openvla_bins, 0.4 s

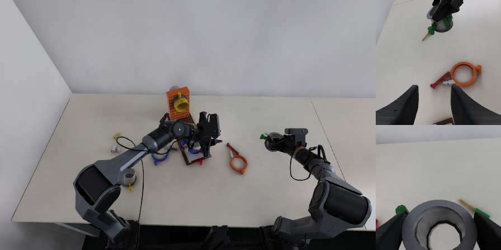R 388 56 915, -21 -36 91, 98 -2 22, 72. L 113 42 794, 72 13 68, 8 96 -26, 32. Camera 929, 0 -57 -82

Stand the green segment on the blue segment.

87 119 110 148 116 104 157 128 128 128 128 128 128 85
